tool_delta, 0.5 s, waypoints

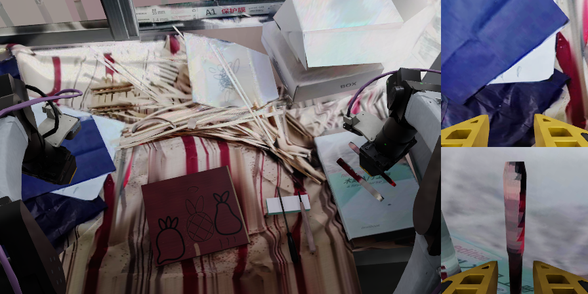R 337 826 410, -1 100 -1, 78 1 62, 23. L -322 747 355, -1 99 14, 95 5 -30, 31. Camera 864, 0 88 48, 100 0 0

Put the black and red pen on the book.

R499499454499500500531 L500500500500500500500
